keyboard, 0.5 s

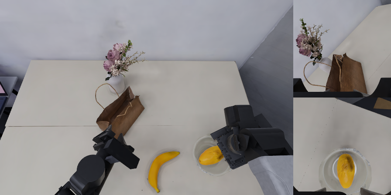R 262 595 105, 33 93 18, 40 3 -92, 68. L -110 549 156, 32 31 90, 69 57 -44, 46. Camera 751, 0 88 47, 100 0 0

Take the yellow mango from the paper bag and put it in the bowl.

esc
